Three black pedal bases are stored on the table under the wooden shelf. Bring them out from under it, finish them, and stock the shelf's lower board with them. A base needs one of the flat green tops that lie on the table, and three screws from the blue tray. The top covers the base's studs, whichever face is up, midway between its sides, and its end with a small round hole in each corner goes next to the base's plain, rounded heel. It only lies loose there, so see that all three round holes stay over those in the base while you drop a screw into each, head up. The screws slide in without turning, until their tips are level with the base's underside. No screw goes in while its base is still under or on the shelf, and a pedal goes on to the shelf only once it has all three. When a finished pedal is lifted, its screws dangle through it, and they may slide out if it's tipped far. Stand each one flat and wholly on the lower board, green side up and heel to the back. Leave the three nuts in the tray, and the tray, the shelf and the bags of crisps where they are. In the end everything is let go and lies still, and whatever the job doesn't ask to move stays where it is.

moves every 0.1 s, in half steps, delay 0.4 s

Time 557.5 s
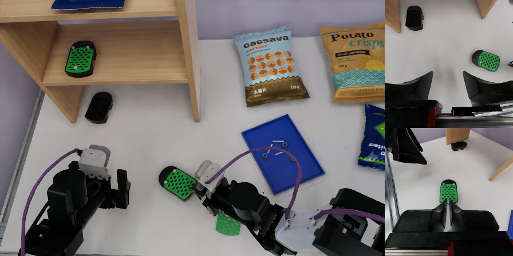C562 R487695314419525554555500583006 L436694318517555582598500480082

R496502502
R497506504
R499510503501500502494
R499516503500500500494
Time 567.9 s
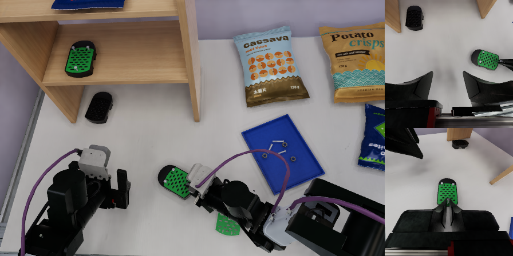C562 R484702317420527554553490584006 L436694318517555582598500480082

R476380505519496535494
R479378503519496535494
R481378503519496533494
R486390498515496531494
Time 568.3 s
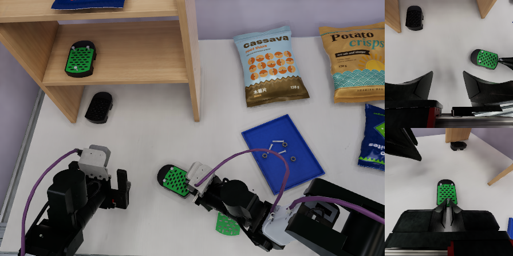C562 R484701318420526555554489583006 L436694318517555582598500480082

R493408495512496525494
R497432490506496517494
R503454487503496512494
R505462482495498516494
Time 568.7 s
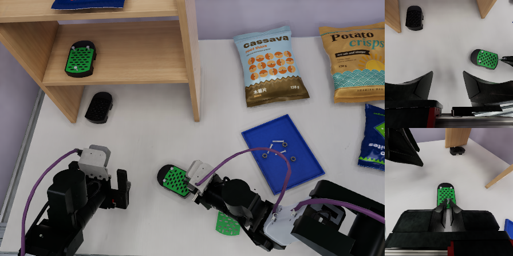C562 R483696319420522555554488583006 L436694318517555582598500480082

R506466479486498522494
R502456481490498525494
R496444487495498527494
R488434490501496529494
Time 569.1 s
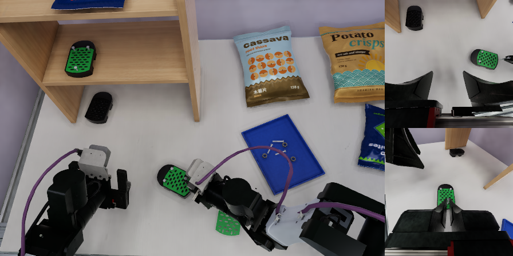C562 R484695318420523555554488583006 L436694318517555582598500480082

R487430491504496527494
R488430493504496527494
R488430493506496526494
R488438495505496524494
